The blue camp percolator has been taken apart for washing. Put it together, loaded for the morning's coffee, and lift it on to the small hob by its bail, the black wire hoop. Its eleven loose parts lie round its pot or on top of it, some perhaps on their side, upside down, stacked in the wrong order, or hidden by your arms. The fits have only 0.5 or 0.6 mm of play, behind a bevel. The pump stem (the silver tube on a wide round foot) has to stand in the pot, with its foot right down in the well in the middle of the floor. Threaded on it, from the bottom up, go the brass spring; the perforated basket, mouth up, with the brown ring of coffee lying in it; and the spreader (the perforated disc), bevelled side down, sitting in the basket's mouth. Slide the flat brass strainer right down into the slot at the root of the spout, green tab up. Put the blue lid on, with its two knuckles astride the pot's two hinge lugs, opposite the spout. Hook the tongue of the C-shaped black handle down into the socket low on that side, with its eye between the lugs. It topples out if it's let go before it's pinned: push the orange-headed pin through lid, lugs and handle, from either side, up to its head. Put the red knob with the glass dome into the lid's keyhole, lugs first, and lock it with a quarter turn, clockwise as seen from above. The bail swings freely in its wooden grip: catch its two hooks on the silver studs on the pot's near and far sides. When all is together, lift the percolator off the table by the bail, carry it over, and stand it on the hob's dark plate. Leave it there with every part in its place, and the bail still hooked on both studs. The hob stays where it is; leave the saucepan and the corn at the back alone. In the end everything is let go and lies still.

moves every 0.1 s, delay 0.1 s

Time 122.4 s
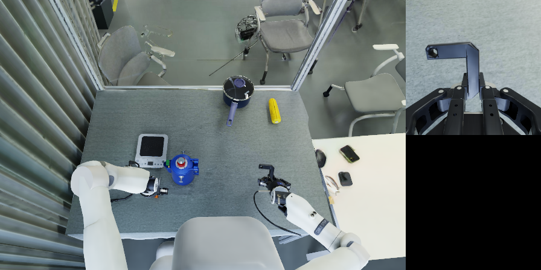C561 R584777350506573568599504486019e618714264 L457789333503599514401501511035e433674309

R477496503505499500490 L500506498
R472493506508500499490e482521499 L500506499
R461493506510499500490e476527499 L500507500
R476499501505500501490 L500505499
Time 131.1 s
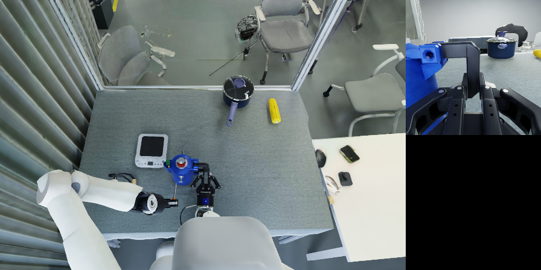C561 R514776360505494600600504496018e545740265 L484763316545586524411544508016e416666301

L523490498499500492490
L523496505499500491490
L528499511499499488490
L527500512499499489490
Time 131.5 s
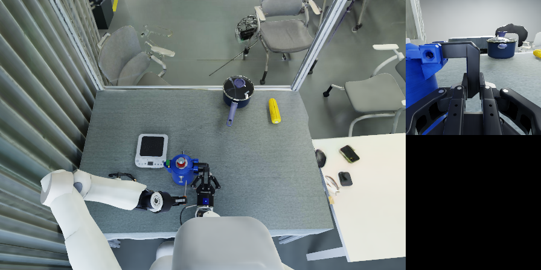C561 R514776360505494600600504496018e545740265 L495760318557579523418557507016e417669302

L518505511498500491490
L511508512499500492490
L507509511500500494490
L506507508499500495490
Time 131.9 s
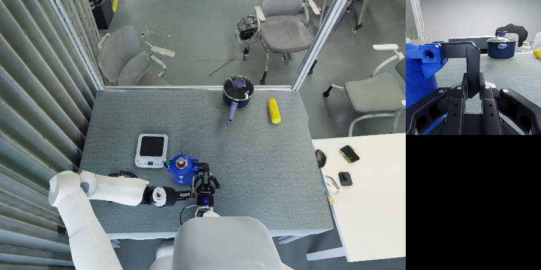C561 R514776360505494600600504496018e545740265 L500763323565572522425566506016e418674303

L505504506499500497490
L503504505500500498490
L503504505500500497490e499509499
L502505505
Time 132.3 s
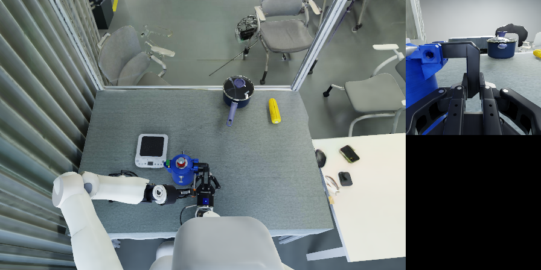C561 R514776360505494600600504496018e545740265 L501764325568570522428569506016e419678303

L501505505500500498490
L501504506500500497490
L501503504
L501501501
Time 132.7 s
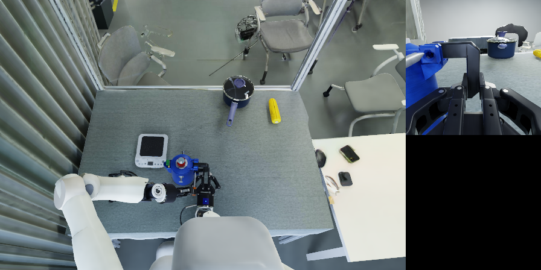C561 R514776360505494600600504496018e545740265 L501766328570568522430571505016e419680303

hold
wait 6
L501500504
L501500509501499500490
L501500512
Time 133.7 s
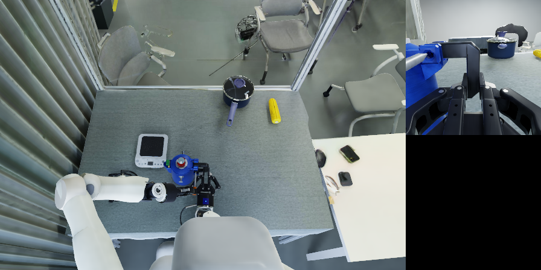C561 R514776360505494600600504496018e545740265 L502766329570567522430571506016e419680303

L500501510
L500500509
L500500510
L500500510
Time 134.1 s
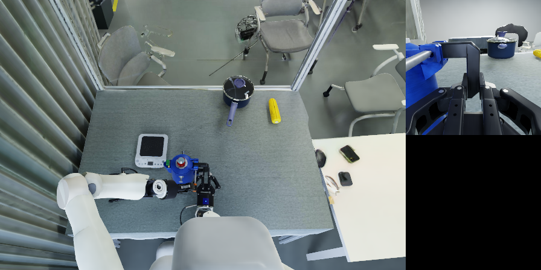C561 R514776360505494600600504496018e545740265 L502766332570567523430571505016e421681304

L500499510
L501499510
L501499511
L501499510
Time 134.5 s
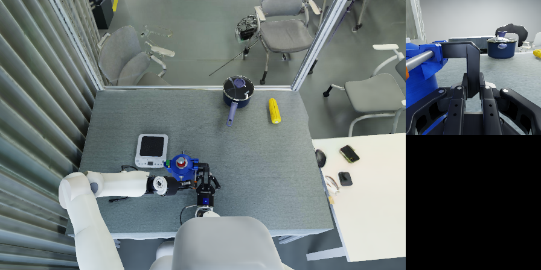C561 R514776360505494600600504496018e545740265 L502766335570568523430571505016e422681304

L501499510
L501498510
L501498510
L501499510
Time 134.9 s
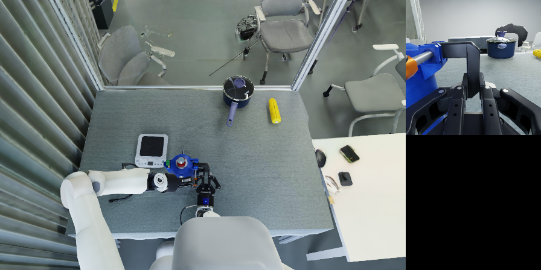C561 R515776360505494600600504495018e545740265 L502766338570568522430571505016e423681305

L501499512
L501499511
L501499510
L501499510
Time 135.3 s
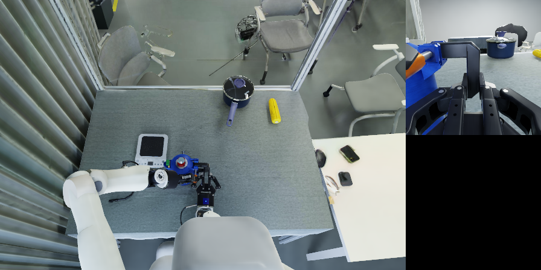C561 R515776360505494600600503495018e546740265 L503766342570568523430571505016e424682306

L501499510
L500498510
L500498509
L501498510
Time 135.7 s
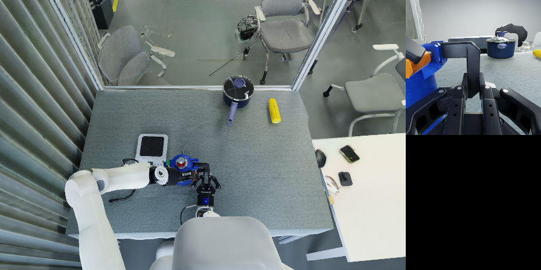C561 R515776360505494600600503495018e546740265 L503766345570568522430571505016e426682306

L501498511
L500498508
L500498505
L500499504
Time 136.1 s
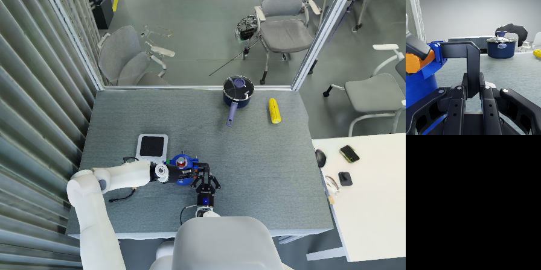C561 R515776360505494600600504496018e545740265 L503766347570568522430571505016e426682306

L500499503
L500498503
L500498503
L500498503
L500498502
L500499502
L500499502
L500499502
L500499502
L500499502
L500499502
R500500500500500500514 L500499502500500500514
R500500500500500500509 L500499502500500500510
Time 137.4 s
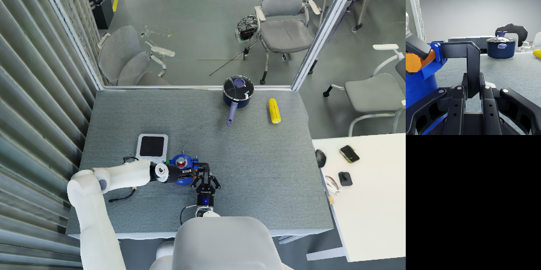C561 R515776360505494600600504496019e545740265 L503766347570568523430571505017e427682306

R501500500500500500507 L500499501500500500508
L499503496
R501502493 L495499495
R501503486 L490494493
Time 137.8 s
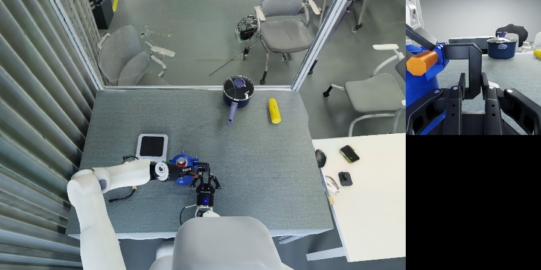C561 R514776360504494600600504496027e546741263 L503765348570567523430571505025e425681306

R502503478 L483486494
R504503474 L478481493
R515499480e527508484 L476481493500499504500
R525494490e535507489 L475483494500498507500
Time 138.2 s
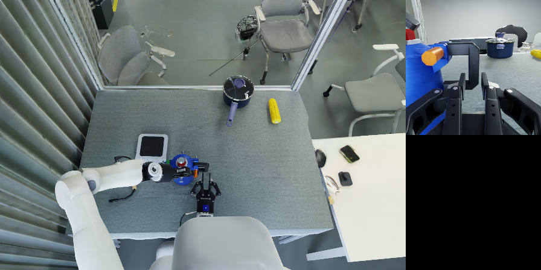C561 R516775351505494600600504495027e552743257 L495759345569569523429570504025e420675303

R532489495 L470490495500497510512
R535488494 L464498496500497513512
R530491495 L470501497500497511509
R529492495 L471504498500498509500
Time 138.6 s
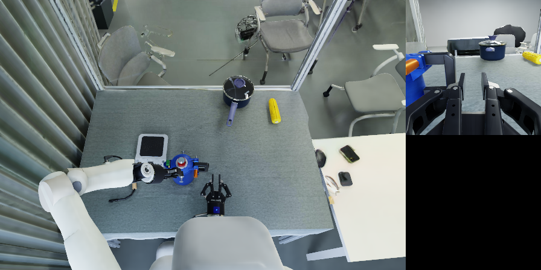C561 R528771350505494600600504496027e566745253 L483757344556578526419558501036e414668300

R532490494 L466509497500498509500
R536489494e528498481 L462511497500497510500
R524494496e513500484 L477506498500498506500
R520498496 L479508498499499506500
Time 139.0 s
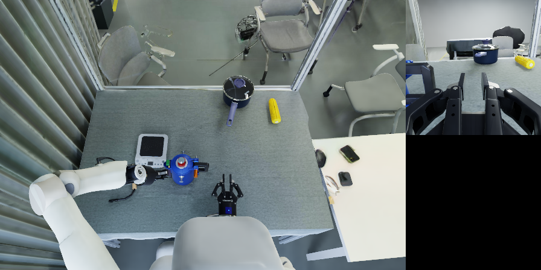C561 R539766348504494600600504496027e577744248 L471760343546584528413549499037e411666298

R521496496 L471513498499498508500
R527494497 L464516499499497509500
R518497498 L477509499500498505500
R514499498e503500489 L478511499500499506500e494506495
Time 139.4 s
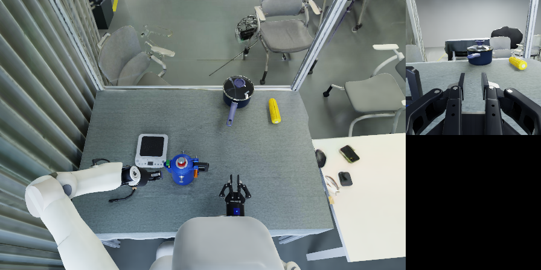C561 R546764347504494600600503496027e582744245 L461765343538588529409540496037e410666297

R514499498e502500488 L471516498499498508500
R517500497 L466520498499497508500
R511500498 L478513498499499505500
R509502499 L479514498499498506500
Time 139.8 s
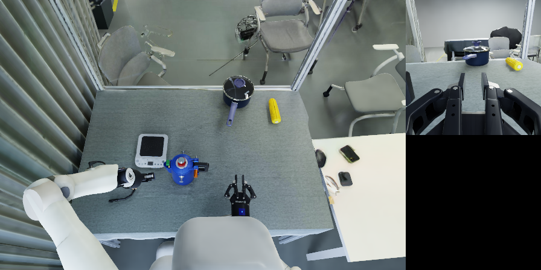C561 R551764346504494600600503496027e584743242 L451770343528591529405531494037e408668296

R509504499 L473518499499498508500
R511504498 L467523498499498510500
R508503499 L480515498499498506500
R505502500 L482517499499498507500
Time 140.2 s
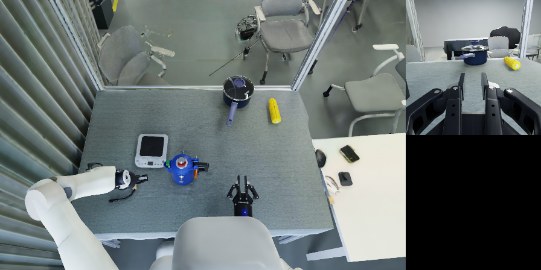C561 R553765346504494600600504496027e585743241 L441776343518594530403521491037e409671296

R503501500 L479520501499498509500
R502500500 L478522499499498509500
R502500500 L485516498499499506500
R502500500 L489514499499499507500
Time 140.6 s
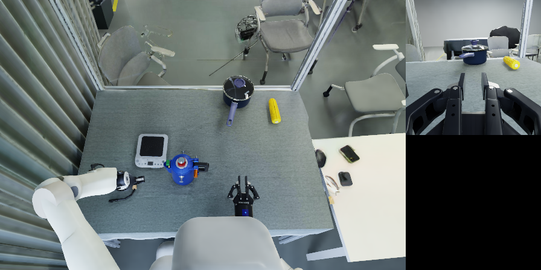C561 R553765346504494600600504496027e585743241 L433783344507595530401511489037e411674298

R502500500e497501496 L492514501499498507500
Re496501496 L495513500499498506500
L495511499499499505500
L498507499
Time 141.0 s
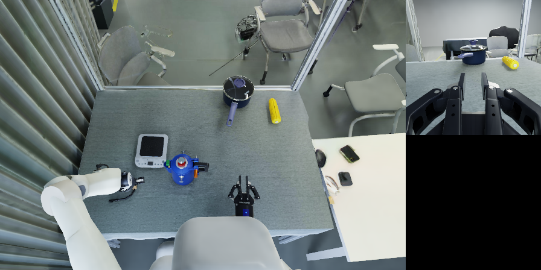C561 R554765346505494600600504495027e585743240 L431787345498596530401502486037e414677300

L499506499
L499507500
L499508500
L500509500500500501500
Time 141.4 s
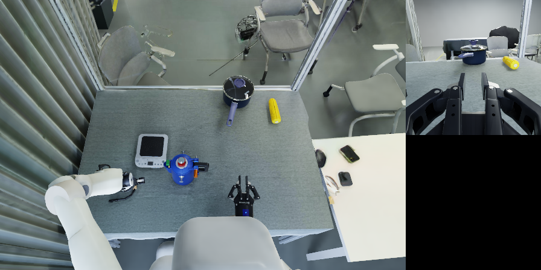C561 R554765346505494600600504496027e584743240 L430790345497595530401501486037e415680301

L500508500
L500505499
L500502499
L500502499
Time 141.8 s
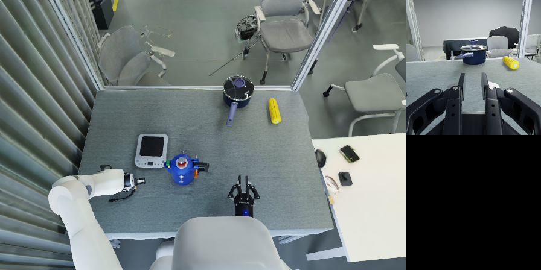C561 R554765346505494600600504496027e584743240 L430791346496595530401501486037e416681301

L500502499
L500501498
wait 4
L500505501
L500510503
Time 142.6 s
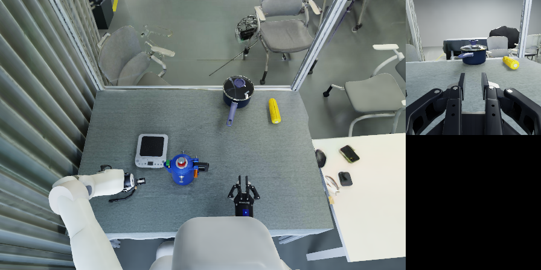C561 R554765346505494600600504496027e584743240 L430792345497595530401501486037e417682301

L500514504
L500515504
L500512502
L500509501
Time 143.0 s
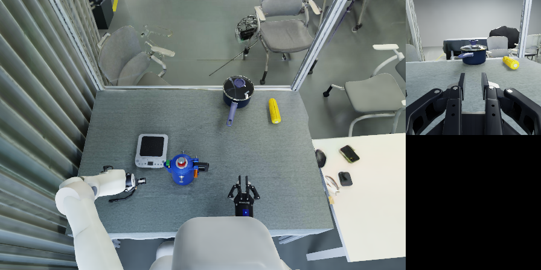C561 R554765346505494600600504496027e584743240 L430797347497595530401501486037e419686302

L500505501499500500463
L500502501499500500463
L501500501500500500475
L501500500500500500481
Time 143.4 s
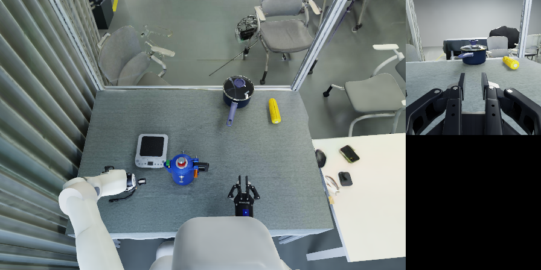C561 R554765346505494600600504496027e584743240 L430798347497596529401501486020e419687302

L500500500500500500481
L500500500500500500481
L500492500
L499484500
L494472502
L491465501
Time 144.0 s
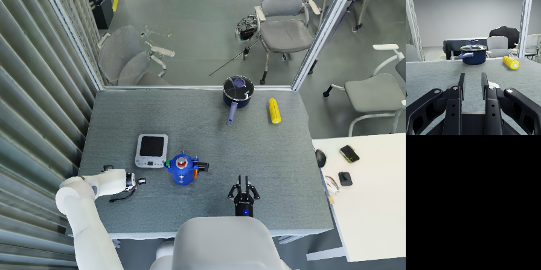C561 R554765346505494600600504496027e584743240 L430793346497596528401501487020e417682301

L486460501
L482459500
L476462500
L472464499
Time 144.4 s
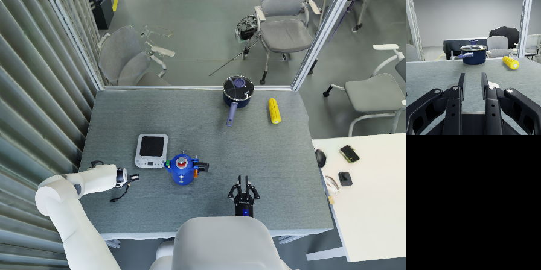C561 R554765346505494600600504496027e584743240 L423778346497596528401500487020e410671297

L469471498
L467476497
L476485497
L475490498
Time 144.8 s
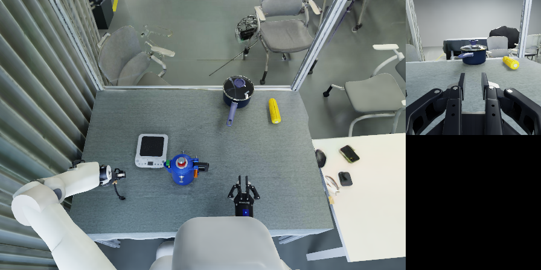C561 R554765346505494600600504496027e584743240 L412769344496596529401500486020e404663291

L471493496e485500484
L480483498501500500490e485494482
L498473501501501498490
L521467507501503496490
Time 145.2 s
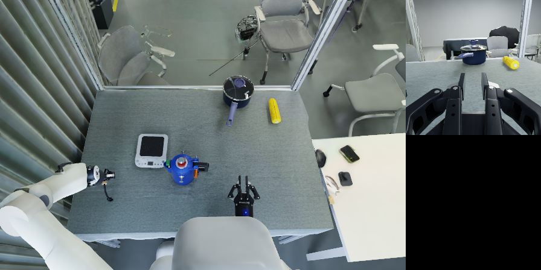C561 R554765346505494600600504496027e584743240 L406763343498596528401502488020e400660286

L533466510501503496490
L537472510501503497490
L535478511501503498490
L533482508501502498490
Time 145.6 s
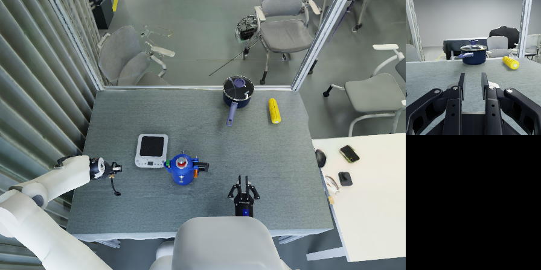C561 R554765346505494600600504496027e584743240 L419752346503596529401506491020e401654286

L521488506
L521489506501502499490
L528487507500501499490
L536484509500502498490
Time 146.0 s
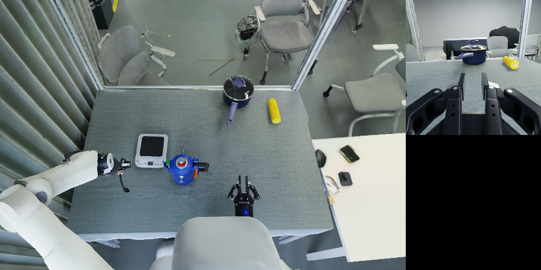C561 R554765346505494600600504496027e584743240 L430748349506596529401508493020e405652289

L522490506
L522491505501502499490
L528489506500501499490
L536486509501502498490
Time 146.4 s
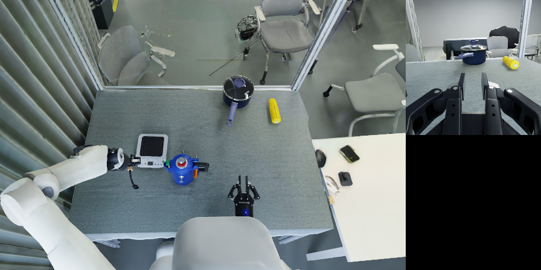C561 R554765346505494600600504496027e584743240 L440744351508595529401510495020e409650292

L522491506e507500506
L522492506501502499490
L529493505
L536490508500502498490
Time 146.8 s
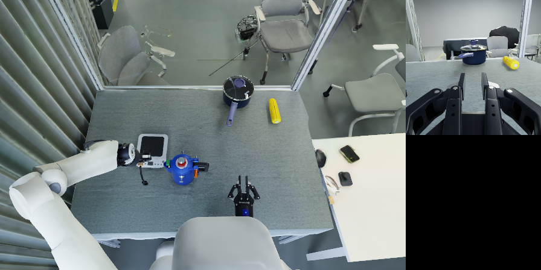C561 R554765346505494600600504496027e584743240 L451740354511595529401512497020e413649295

L522494506
L521495505500501499490
L528495506500501499490
L536493509500503498490
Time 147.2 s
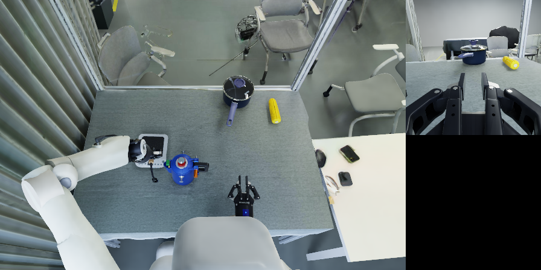C561 R554765346505494600600504496027e584743240 L462737356513595529401514499020e419648299

L523496506
L523498505500502499490
L530500507500502498490
L535500508500503497490
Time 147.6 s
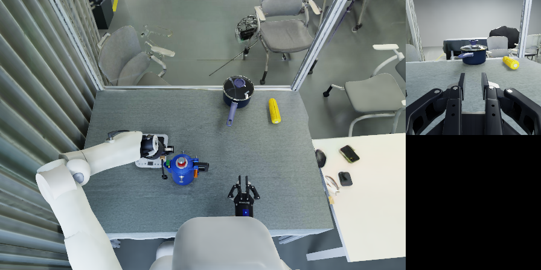C561 R554765346505494600600504496027e584743240 L474736359517594529401517502020e426649303

L525511505500503497490
L516520503500502497490
L508519501
L504515501
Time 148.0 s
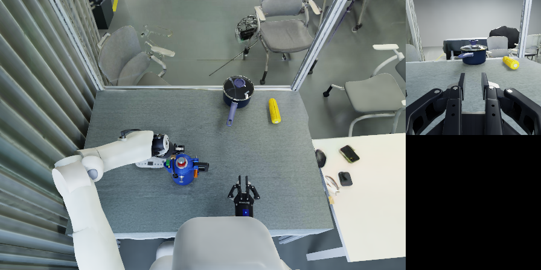C561 R554765346505494600600504496027e584743240 L481741360521594528402520505020e431653306

L502514501
L500514500
L499511500
L499509501
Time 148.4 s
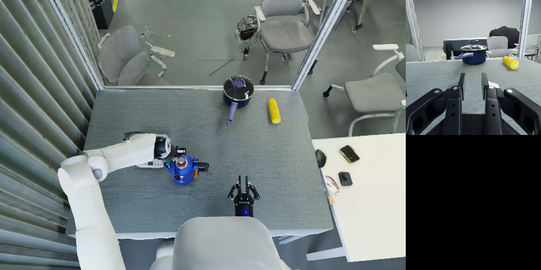C561 R554765346505494600600504496027e584743240 L482746360521594528402520505020e432657308

L499508501
L499508501e497509501
L499508501e497509501
L499508500
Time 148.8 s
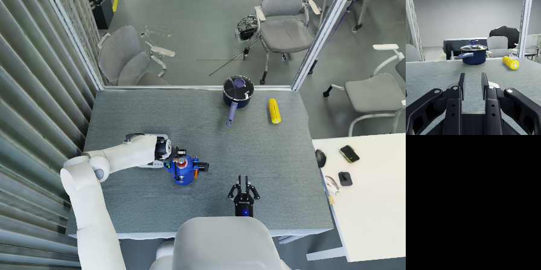C561 R554765346505494600600504496027e584743240 L482749360521594528402520505020e432659308

L498505500
L499501501
hold
hold
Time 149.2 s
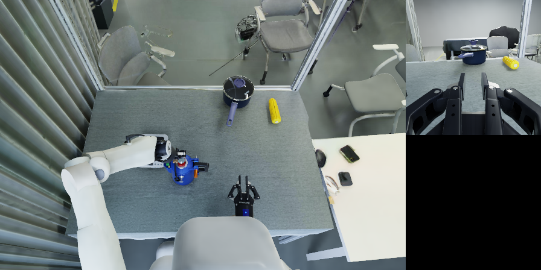C561 R554765346505494600600504496027e584743240 L482750360521594528402520505020e432661308

L504501500501501500490
L509501499
L512501498
L512501498
L512501499
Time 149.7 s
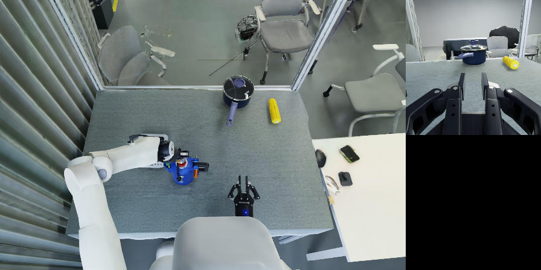C561 R554765346505494600600504496027e584743240 L486750360521593529402520506020e434661309

L511500500
L510500500
L510501500
L506499500
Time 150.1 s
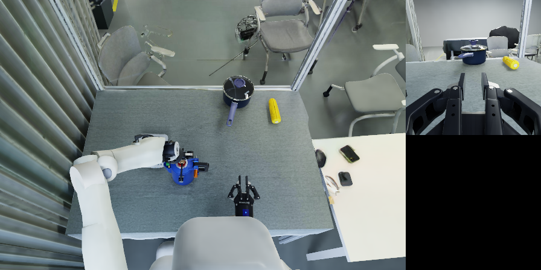C561 R554765346505494600600504496027e584743240 L490750360521593529402520506020e437662310

L502497500
L499495501
L498494501
L495493501
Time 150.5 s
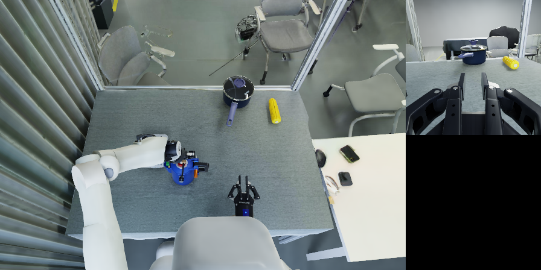C561 R554765346505494600600504496027e584743240 L490749360521593529402520506020e437661310

L494493500
L493493501
L493493501
L495490501
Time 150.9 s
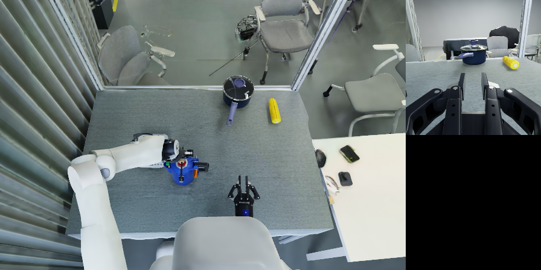C561 R554765346505494600600504496027e584743240 L488747360521594528402520506020e436659309

L498487501
L500479503
L500472506
L501468506
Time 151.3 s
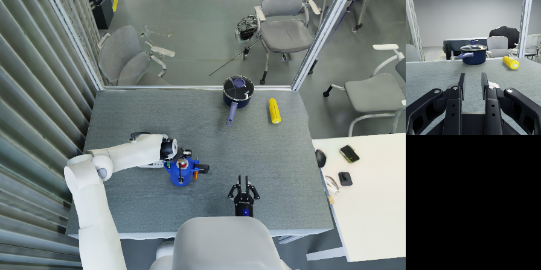C561 R554765346505494600600504496027e584743240 L487743358520594526402519505020e434656308

L502467506
L502471506
L502474506
L502483505
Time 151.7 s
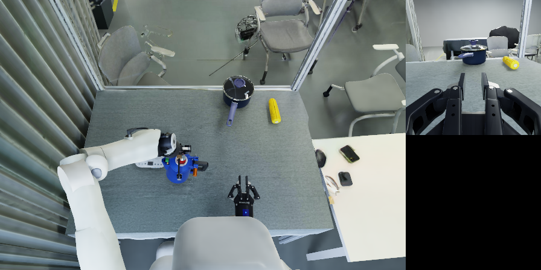C561 R554765346505494600600504496027e584743240 L487735359520594527402519505020e434651307

L503489505
L502492505
L502492505
L502492505
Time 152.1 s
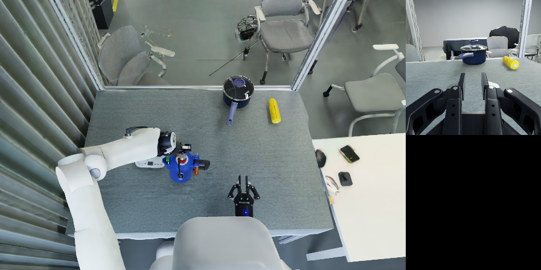C561 R554765346505494600600504496027e584743240 L487734359520594527402519506020e434650306

L502492505
L501494504
L500496503
L500498502
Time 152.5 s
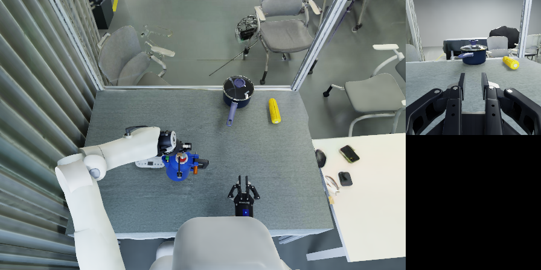C561 R554765346505494600600504496027e584743240 L487732360521594528402520506020e434650306

hold
hold
hold
L498499502500501500490
